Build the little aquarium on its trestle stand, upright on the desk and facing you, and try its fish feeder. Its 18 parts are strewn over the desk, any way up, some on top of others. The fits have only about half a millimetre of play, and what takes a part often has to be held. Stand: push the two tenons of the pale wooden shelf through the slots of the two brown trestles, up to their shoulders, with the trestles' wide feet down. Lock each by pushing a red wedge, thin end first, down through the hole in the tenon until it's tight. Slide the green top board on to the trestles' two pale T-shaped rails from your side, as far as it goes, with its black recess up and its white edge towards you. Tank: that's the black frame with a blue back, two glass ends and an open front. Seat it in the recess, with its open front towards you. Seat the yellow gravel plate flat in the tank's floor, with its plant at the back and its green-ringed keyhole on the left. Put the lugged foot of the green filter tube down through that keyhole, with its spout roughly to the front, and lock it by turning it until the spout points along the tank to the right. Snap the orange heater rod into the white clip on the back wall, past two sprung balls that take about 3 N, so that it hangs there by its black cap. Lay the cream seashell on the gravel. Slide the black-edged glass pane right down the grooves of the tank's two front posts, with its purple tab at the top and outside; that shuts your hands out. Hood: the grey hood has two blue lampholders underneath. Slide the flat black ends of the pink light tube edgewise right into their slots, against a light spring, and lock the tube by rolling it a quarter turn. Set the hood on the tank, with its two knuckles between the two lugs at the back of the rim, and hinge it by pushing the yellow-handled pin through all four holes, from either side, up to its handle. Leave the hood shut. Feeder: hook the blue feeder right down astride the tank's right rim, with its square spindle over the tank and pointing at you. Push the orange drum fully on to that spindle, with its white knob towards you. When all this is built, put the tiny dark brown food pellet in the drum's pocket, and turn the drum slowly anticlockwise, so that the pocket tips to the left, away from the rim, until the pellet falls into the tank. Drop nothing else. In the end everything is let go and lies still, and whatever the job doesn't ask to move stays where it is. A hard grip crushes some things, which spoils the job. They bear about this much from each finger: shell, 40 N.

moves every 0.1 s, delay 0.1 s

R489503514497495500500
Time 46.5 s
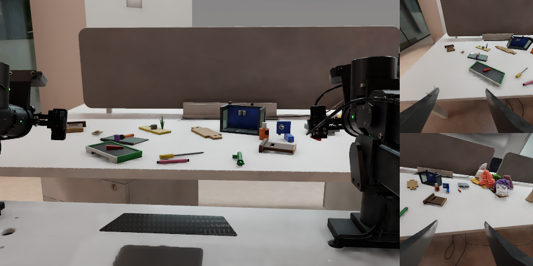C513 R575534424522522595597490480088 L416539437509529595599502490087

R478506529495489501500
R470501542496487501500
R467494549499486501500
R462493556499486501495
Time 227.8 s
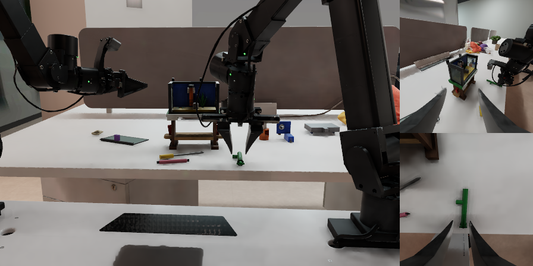C513 R523556449500597523600501493030 L464519470585512551552500414059

R503504501
R503503501
R503502501
R502501501
hold
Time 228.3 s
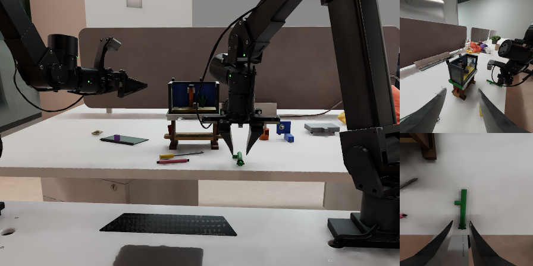C513 R523557450502597524600500493030 L464519470585512551552500414059

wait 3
R500503501
R500506503
R500508503
R501508502
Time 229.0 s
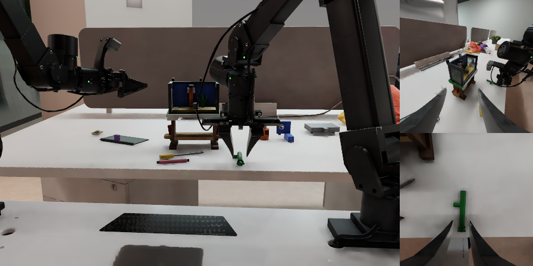C513 R523559451502597523600500492030 L464519470585512551552500414059

R500506501
R500506502
R500507502
R500506501
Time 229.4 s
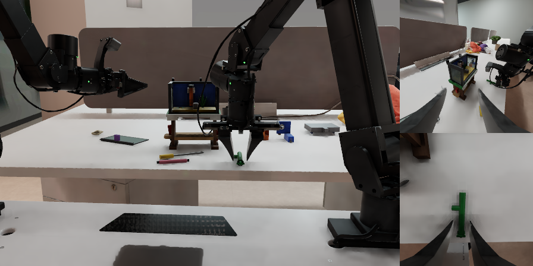C513 R524562451502597524600500492030 L464519470585512551552500414059

R499503501
R499502501
R500501501500499500470
R499501500500499500470
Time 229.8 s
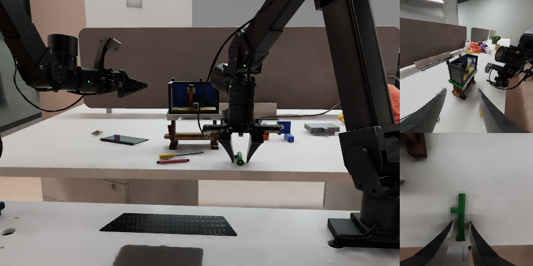C513 R524563451502597524600500492023 L464519470585512551552500414059

R500501499500500500484
R499501499500499500490
R499501499500499500490
R499501499500499501490
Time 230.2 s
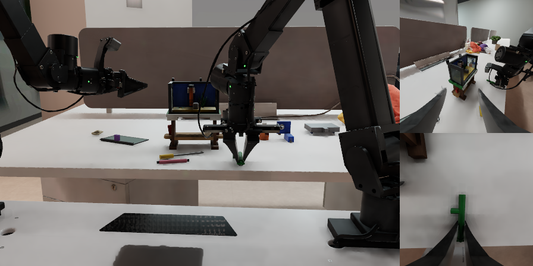C513 R524563452503597524600499492010 L464519470585512551552500414059

hold
hold
hold
hold
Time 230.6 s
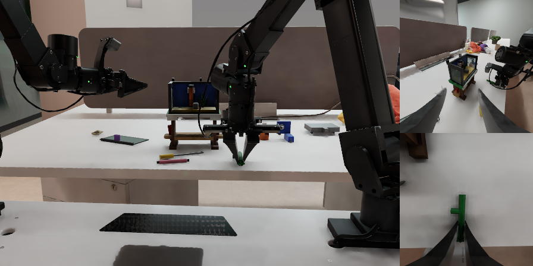C513 R524563452502597525600500493010 L464519470585512551552500414059

R499492499 L503500489502503503500
R500484500 L506500477503507506500
R498476499500497501490 L511503460505513509471
R496471500502495503490 L515506450505517511471
R488472497504486510490 L518507445507520511475
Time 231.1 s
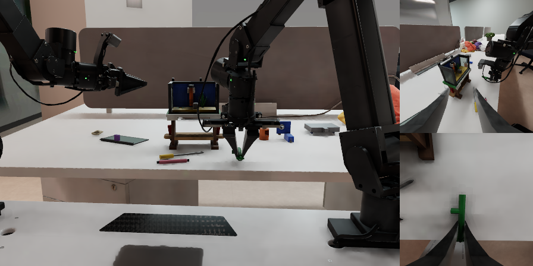C513 R523557451499597524600502496010 L467517458590516541539511409033

R482474495505478516490 L519508444507521511490
R474475494511469521490 L518509452506520509495
R469474494516464523490 L517509459505519506500
R466473494521461523490 L516509474503514504500
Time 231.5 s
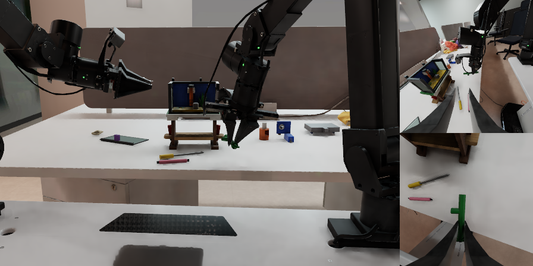C513 R515550447468591527592524529010 L475518440596522519514523404023

R466472496525460523490 L516506484502511502500
R467473496529461521490 L512505494500506501500
R468472495531462520490 L508506497499504501500
R471473495532466518490 L505504499
